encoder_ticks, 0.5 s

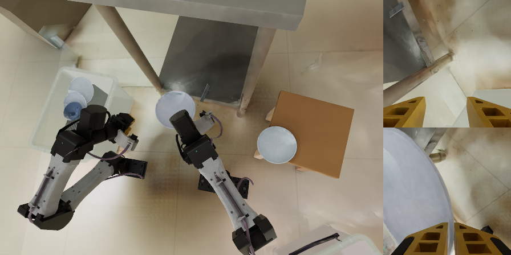R joints 42 55 50 -48 0 90, 195 -55 384, 44 40 -80, -60 -53 -60, 3. L joints -18 41 49 -67 7 103, 167 159 390, 47 -27 -84, -71 45 -54, 36. Camera 31 -214 1126, 21 17 -96, 17 -98 -14
2524,2678,2615,1499,2050,3077,3,1844,2510,2609,1290,2125,3218,36

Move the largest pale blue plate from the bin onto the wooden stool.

2312,2581,2649,1380,1990,3021,0,2062,2551,2613,1289,2107,3267,36
